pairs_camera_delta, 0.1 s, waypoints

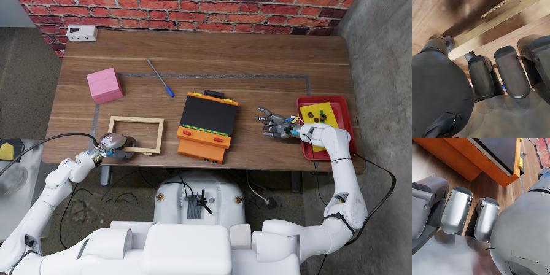R 222 -95 1279, -92 -36 12, 1 -33 -94, 91, tips -33 -105 249, -33 -214 250, -3 -137 150, 18 -140 143, 34 -152 127. L -326 55 1307, 40 35 85, 3 -93 37, 16, tips -43 153 235, -42 176 235, -19 146 142, 0 150 132, 19 159 122. Camera 1306, 1 -32 -95

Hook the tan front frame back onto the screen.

R: position x=+0 y=+0 z=+0 rotation rx=+0.0 ry=+0.0 rz=-0.1 grip=+3 thumb thumb_x=+0 thumb_y=+0 thumb_z=+0 index index_x=+0 index_y=+0 index_z=+0 | L: position x=+0 y=-14 z=-35 rotation rx=+0.4 ry=+0.0 rz=+0.0 grip=-16
